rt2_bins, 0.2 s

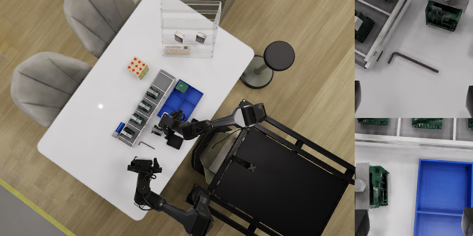R 383 31 153, 48 7 -87, 13 -99 -1, 69. L 370 254 183, 35 -39 -85, -87 -46 -15, 79. Camera 326 31 1187, 3 -4 -100, -83 -56 0

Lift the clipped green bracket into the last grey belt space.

0 126 147 129 128 125 129 57 128 128 128 128 128 129 27
